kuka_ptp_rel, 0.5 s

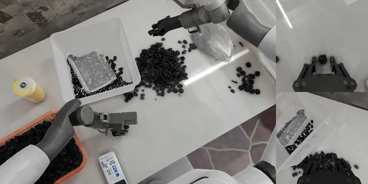R joints 80 60 -92 -77 83 36 26, 564 -264 189, 47 55 -69, 54 -80 -26, 28. L joints -76 29 113 -85 -34 8 -47, 319 -4 16, -25 -46 -85, -88 48 0, 31. Camera 163 24 1016, 25 -14 -96, -49 -87 0

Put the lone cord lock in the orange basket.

L: PTP_REL {A1 -0.19, A2 -0.26, A3 -0.13, A4 0.10, A5 -0.21, A6 0.19, A7 -0.17}
L: GRIP(31.7)
